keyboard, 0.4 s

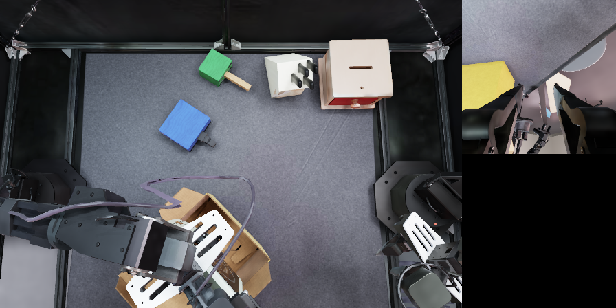R 303 628 -119, -38 88 -28, 58 0 -81, 34. L -48 526 -99, 16 95 -27, 75 6 66, 29. Camera 857, 0 99 14, 100 0 0

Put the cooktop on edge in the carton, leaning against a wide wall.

R> x1 L> d7 f14 s8 x29
